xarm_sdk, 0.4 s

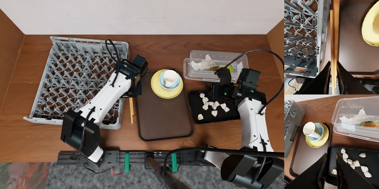R 314 -282 176, 53 32 -78, 21 -95 -24, 21. L 288 92 157, 6 4 -100, 9 -100 -3, 13. Camera 10 45 900, 35 -1 -94, -1 -100 1
right.set_servo_cartesian([314.0, -282.2, 176.3, -162.8, -35.0, 2.5])
right.set_gripper_position(193)
left.set_servo_cartesian([287.7, 91.6, 157.3, -178.0, -3.6, 5.1])
left.set_gripper_position(121)

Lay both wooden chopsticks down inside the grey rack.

right.set_servo_cartesian([313.9, -282.1, 176.1, -162.8, -35.0, 2.6])
right.set_gripper_position(199)
left.set_servo_cartesian([314.5, 154.7, 173.1, -179.9, -6.4, -0.4])
left.set_gripper_position(3)
